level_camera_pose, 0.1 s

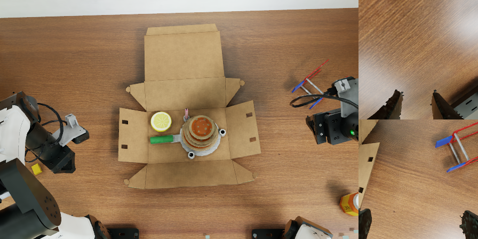R 324 661 261, -16 83 54, 96 2 26, 82. L -327 784 176, 18 95 -24, 76 -29 -58, 30. Camera 867, -3 93 36, 100 3 0
R581665315484583554596502526082 L418696294518595476576471442030

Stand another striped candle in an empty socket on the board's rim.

R581665315484583554596501526082 L410698288508595471585478452030
